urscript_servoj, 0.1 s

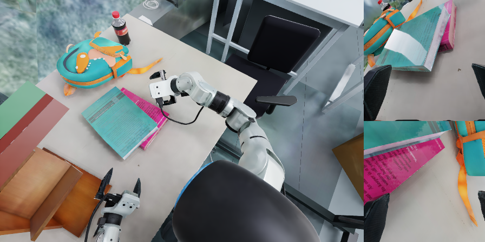R joints -47 -49 17 12 -5 27 47, 419 -192 108, 72 31 -61, 68 -44 58, 85. L joints -1 39 0 -26 2 -2 -42, 267 79 100, 58 -77 -27, -72 -32 -62, 85. Camera 86 30 672, 29 -32 -90, -74 -67 0
servoj([-0.8288, -0.8605, 0.3004, 0.2094, -0.0867, 0.4686, 0.8273]) # right
rq_move(0) # right
servoj([-0.0210, 0.6725, -0.0041, -0.4572, 0.0305, -0.0410, -0.7357]) # left
rq_move(0) # left

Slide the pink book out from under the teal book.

servoj([-0.9302, -0.7640, 0.4706, 0.2209, -0.2526, 0.5623, 0.7420]) # right
rq_move(13) # right
servoj([-0.0433, 0.6682, -0.1022, -0.4405, 0.3351, -0.1662, -0.6060]) # left
